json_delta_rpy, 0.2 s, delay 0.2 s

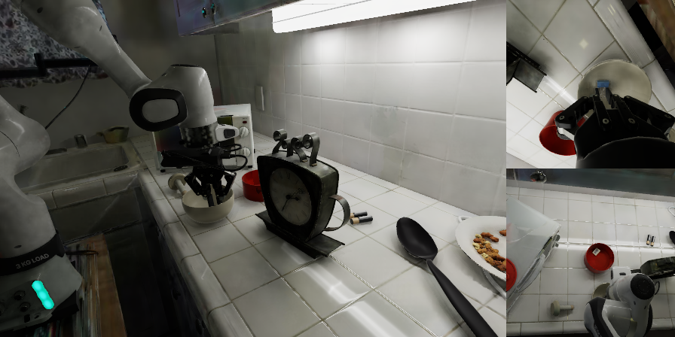R 404 -58 27, 4 -3 -100, -71 70 -5, 22. Camera 170 -694 381, 45 81 -37, 86 -51 -8

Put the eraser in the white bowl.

{"arm": {"position": {"x": 2.6, "y": 0.5, "z": 31.4}, "rotation": {"roll": 0.0, "pitch": 0.0, "yaw": 1.0}, "grip": 0.24}}
